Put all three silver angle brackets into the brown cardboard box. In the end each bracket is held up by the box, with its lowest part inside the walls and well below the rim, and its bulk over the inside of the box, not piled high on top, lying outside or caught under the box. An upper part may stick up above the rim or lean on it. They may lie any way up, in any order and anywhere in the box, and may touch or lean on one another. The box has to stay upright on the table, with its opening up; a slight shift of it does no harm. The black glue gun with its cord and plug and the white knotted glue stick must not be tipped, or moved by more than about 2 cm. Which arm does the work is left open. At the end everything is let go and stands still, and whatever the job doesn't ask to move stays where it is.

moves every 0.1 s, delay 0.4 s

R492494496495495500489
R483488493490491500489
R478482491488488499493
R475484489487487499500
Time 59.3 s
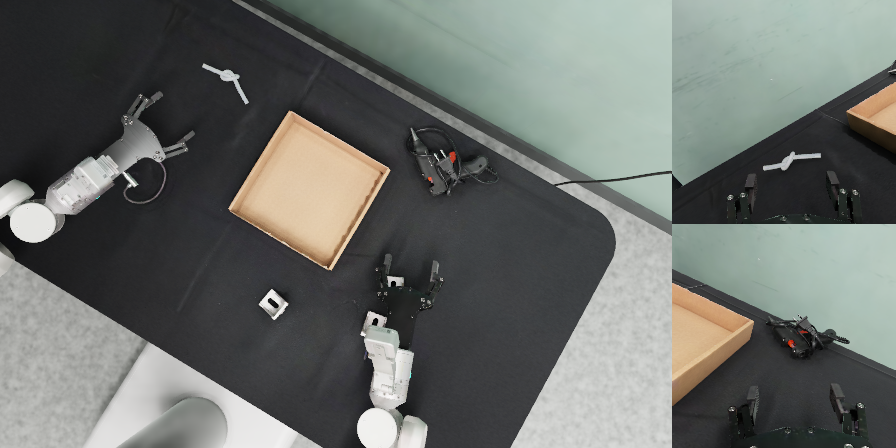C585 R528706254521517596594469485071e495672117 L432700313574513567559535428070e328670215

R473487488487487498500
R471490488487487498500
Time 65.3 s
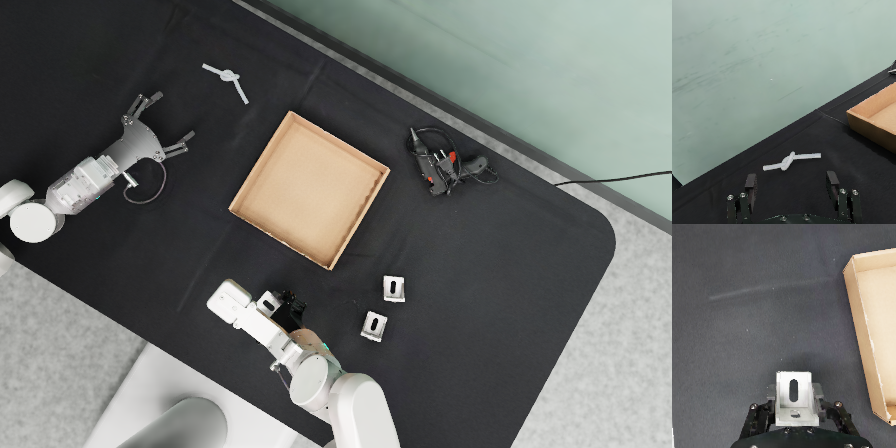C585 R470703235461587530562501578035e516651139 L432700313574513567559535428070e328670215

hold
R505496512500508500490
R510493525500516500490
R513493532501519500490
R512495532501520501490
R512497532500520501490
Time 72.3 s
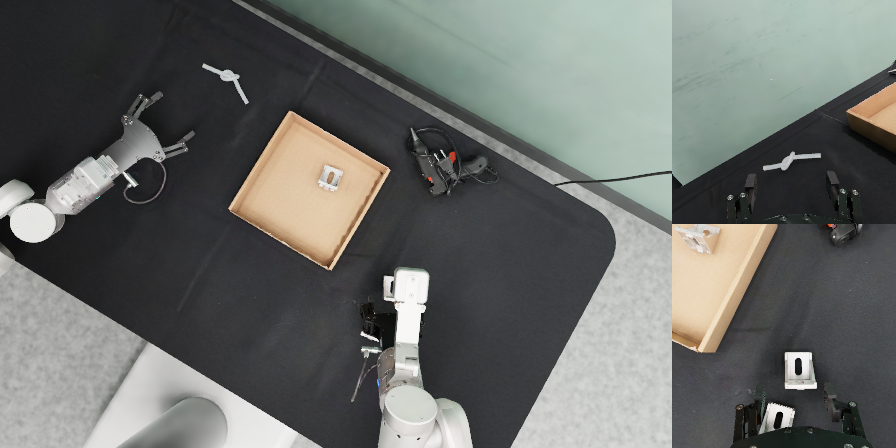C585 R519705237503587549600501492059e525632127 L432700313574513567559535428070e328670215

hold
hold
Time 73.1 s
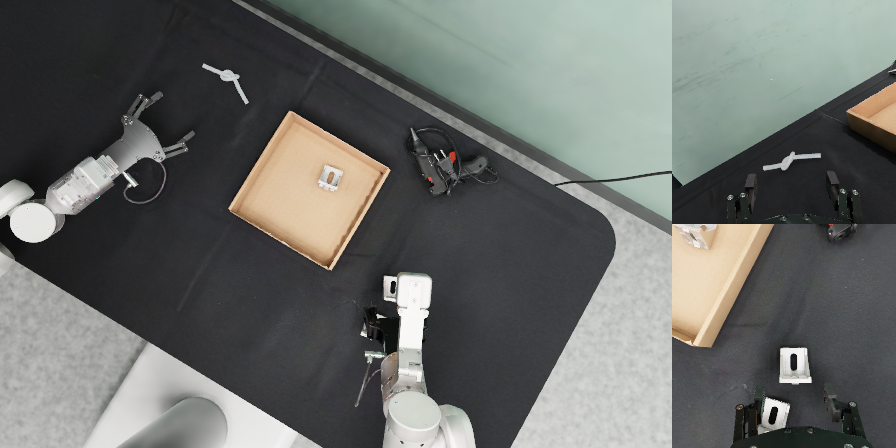C585 R520705236504587549600500492059e525632126 L432700313574513567559535428070e328670215

R501510505
R500511504
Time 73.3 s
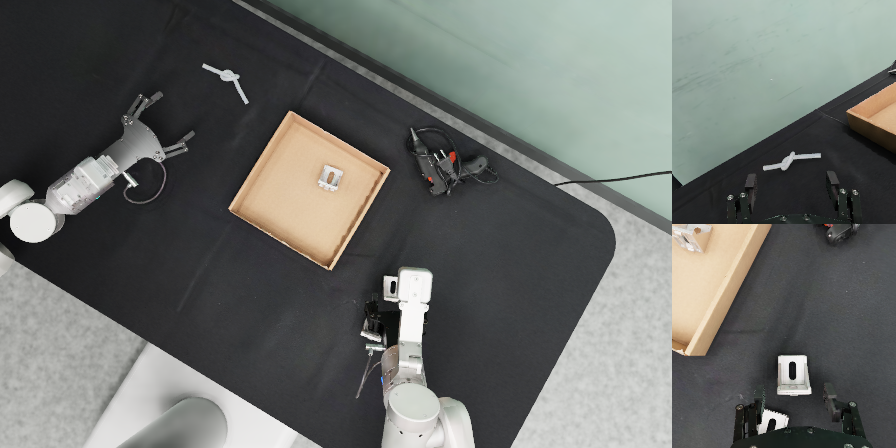C585 R521710238505586550600500491059e525634128 L432700313574513567559535428070e328670215

R501509503
R501508503
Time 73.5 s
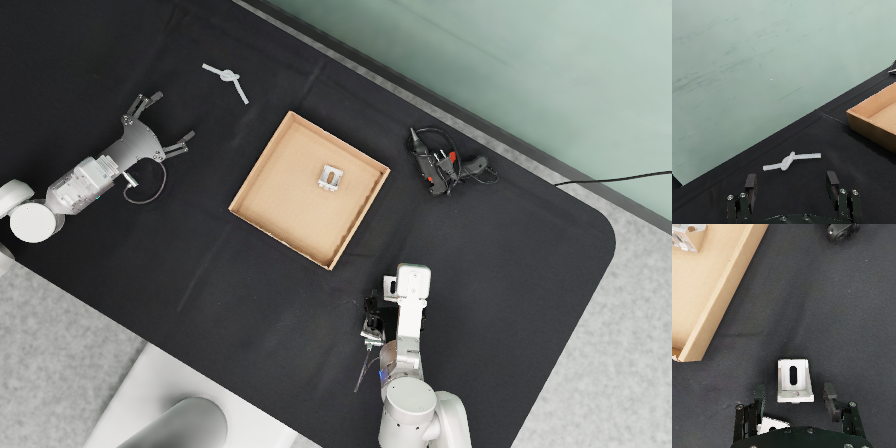C585 R521711239505586550600500490059e524635130 L432700313574513567559535428070e328670215

R500507503
R500507503
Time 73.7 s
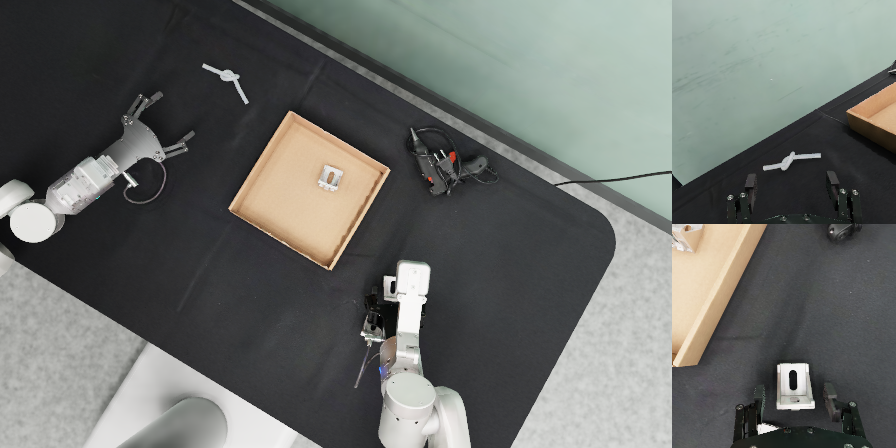C585 R521713240505586550600500490059e524635131 L432700313574513567559535428070e328670215

R500508503
R500505502
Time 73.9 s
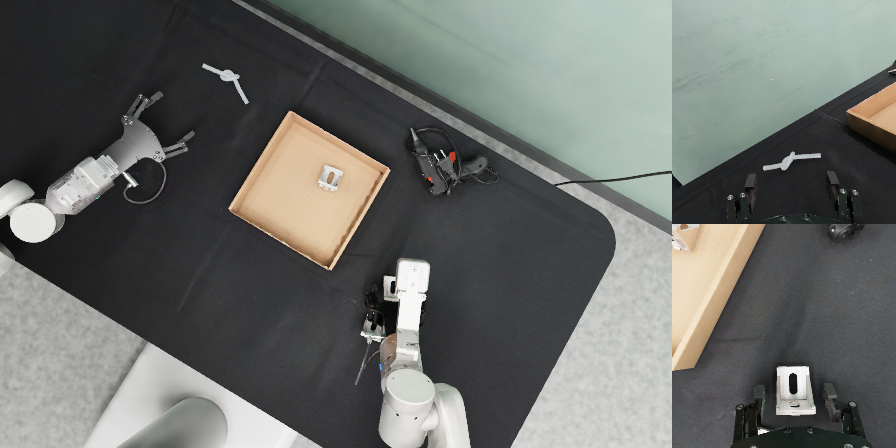C585 R521715241505586550600500490059e524636132 L432700313574513567559535428070e328670215

R500503500
hold
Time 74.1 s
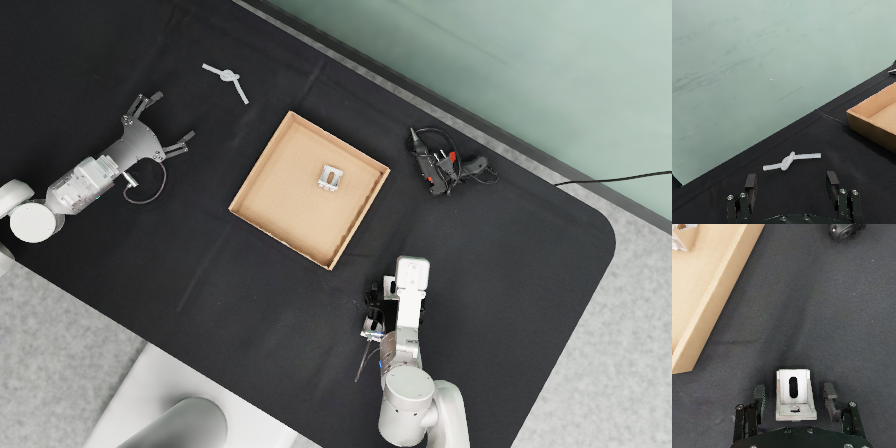C585 R521716241505586550600500490059e523637132 L432700313574513567559535428070e328670215

hold
hold
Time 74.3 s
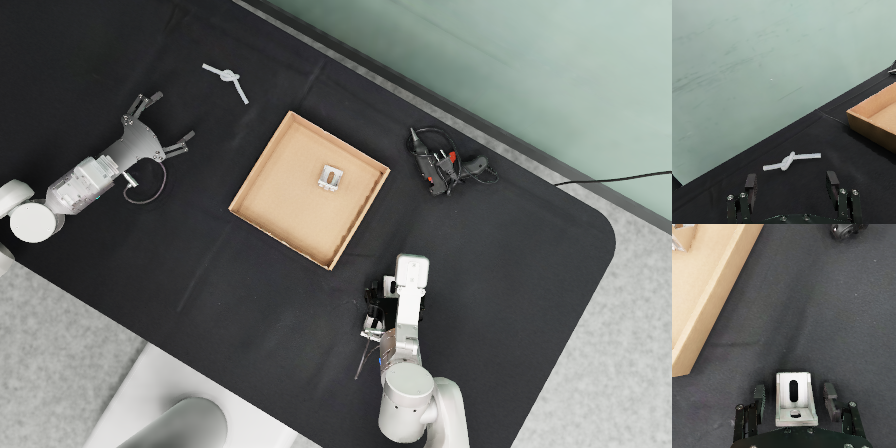C585 R521717242505586550600500490059e523637133 L432700313574513567559535428070e328670215

R500501499500500500460
R500501500500500500460
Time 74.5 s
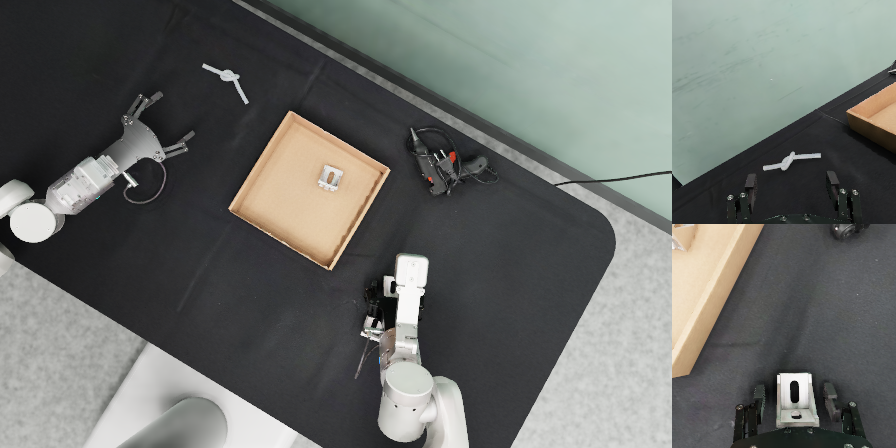C585 R521717242505586550600500490059e523637133 L432700313574513567559535428070e328670215

R500500500500500500460
R500500500500500500466
R500500500500500500466
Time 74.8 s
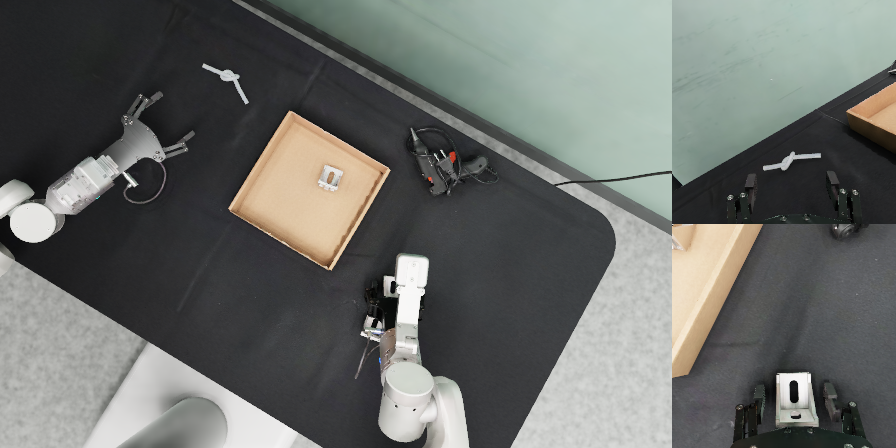C585 R521717242505586550600500490047e523637133 L432700313574513567559535428070e328670215

R500500500500500500466
R500487500
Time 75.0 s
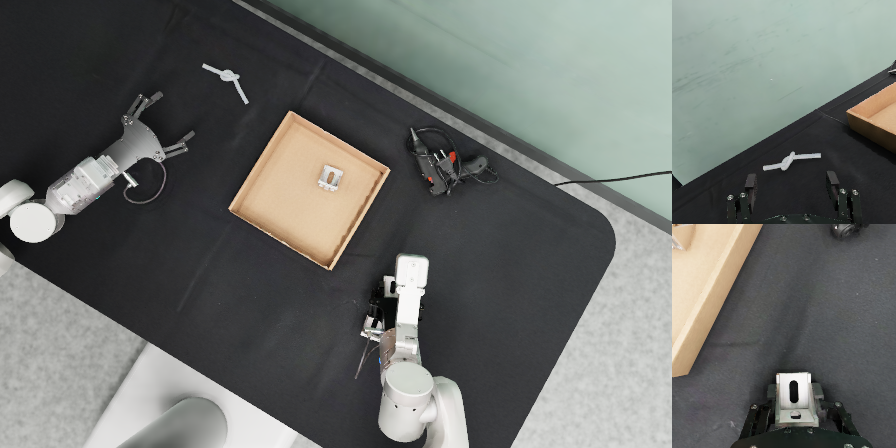C585 R521717242505586550600500490035e523637133 L432700313574513567559535428070e328670215

R500475500
R501462503
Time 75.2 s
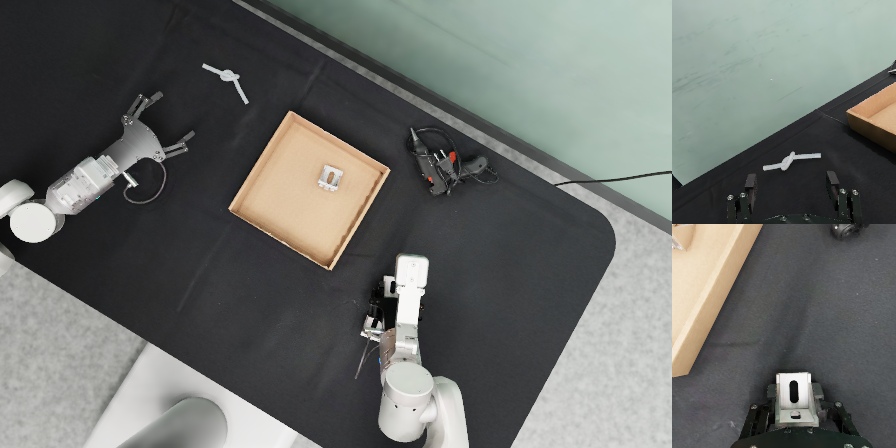C585 R521717242505586550600500490035e523637133 L432700313574513567559535428070e328670215

R501458502
R502472502
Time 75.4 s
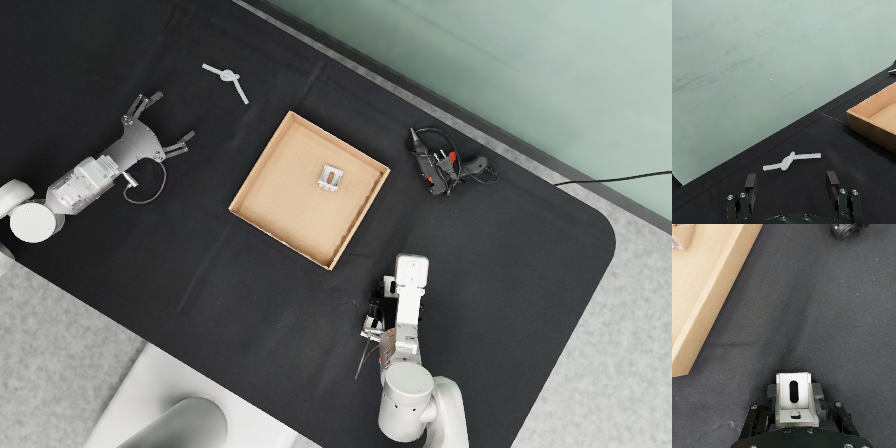C585 R521716241504587549600500490035e523637133 L432700313574513567559535428070e328670215

R502488503
hold
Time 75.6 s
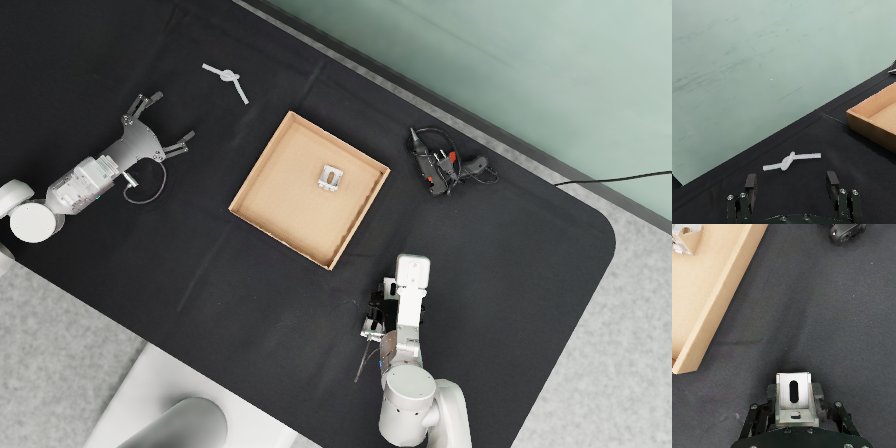C585 R521710241504587549600500490035e524635132 L432700313574513567559535428070e328670215

hold
hold
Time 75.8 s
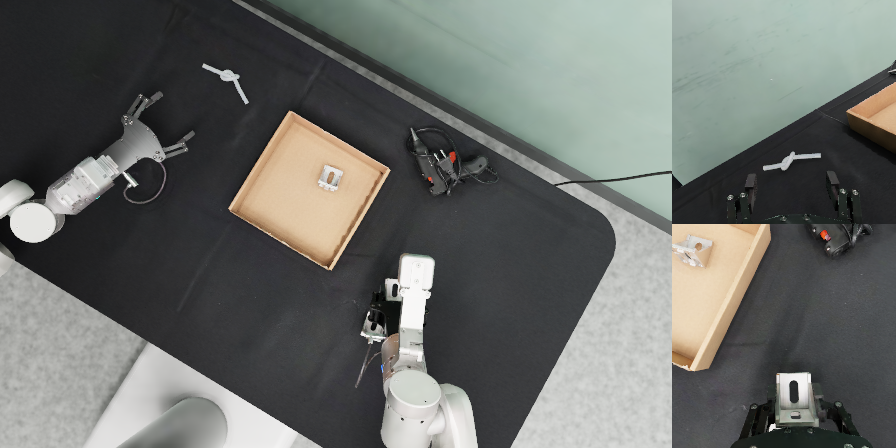C585 R521704242505587550600500490035e525633132 L432700313574513567559535428070e328670215

R495497505
R490495510500501500490
